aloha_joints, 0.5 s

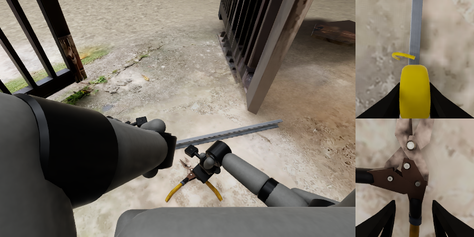R joints -2 18 -40 -97 2 70 -10, 415 -41 39, 16 15 -98, 69 -72 1, 43. L joints -29 -31 84 -75 -119 -44 -81, 526 241 115, 13 -40 -91, -95 -31 0, 30. Torso joints 12. Base. Camera 66 59 747, 69 0 -72, 0 -100 0
[-0.512, -0.534, 1.470, -1.311, -2.080, -0.777, -1.412, 0.34, -0.035, 0.316, -0.703, -1.695, 0.028, 1.220, -0.168, 0.48, 0.012, 0.000, 0.000, 0.000]

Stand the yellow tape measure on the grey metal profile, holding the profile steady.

[-0.508, -0.532, 1.470, -1.298, -2.078, -0.772, -1.412, 0.00, -0.041, 0.351, -0.651, -1.844, 0.083, 1.279, -0.168, 0.34, 0.012, 0.000, 0.000, 0.000]
